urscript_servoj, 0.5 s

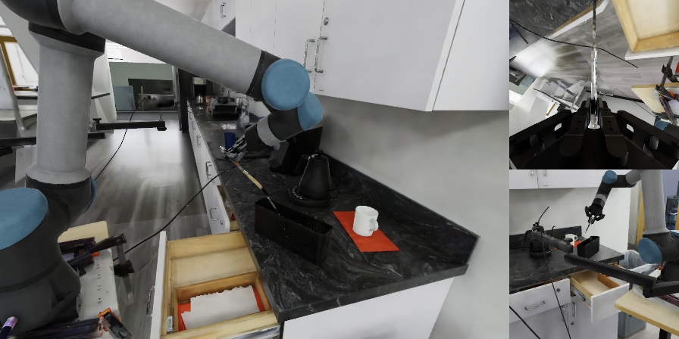R joints -206 -75 94 -62 -54 -2, 484 73 286, -28 79 -55, -72 -55 -42, 9. Camera 159 -553 509, 52 78 -36, 84 -54 4
servoj([-3.5959, -1.3014, 1.6389, -1.0811, -0.9490, -0.0321])
rq_move(227)

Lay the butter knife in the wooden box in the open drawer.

servoj([-3.6196, -1.4545, 1.7983, -1.1807, -1.1320, -0.1452])
rq_move(255)
